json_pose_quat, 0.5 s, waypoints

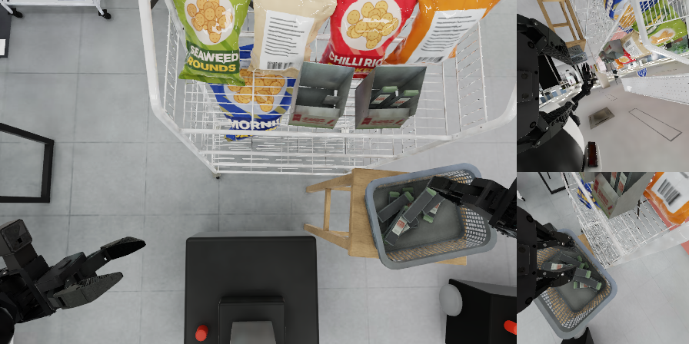R 324 -433 26, 21 6 -98, -51 -84 -16, 36. L 218 190 186, 29 -94 16, -38 4 92, 94. Camera 300 6 697, 11 -3 -99, -2 -100 3
{"right": {"position": [0.324, -0.433, 0.026], "rotation": [0.059, -0.956, 0.272, -0.092], "gripper": 0.036}, "left": {"position": [0.218, 0.190, 0.186], "rotation": [0.721, 0.646, -0.021, 0.248], "gripper": 0.094}}

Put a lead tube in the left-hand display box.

{"right": {"position": [0.292, -0.457, -0.028], "rotation": [-0.001, -0.924, 0.382, -0.001], "gripper": 0.035}}
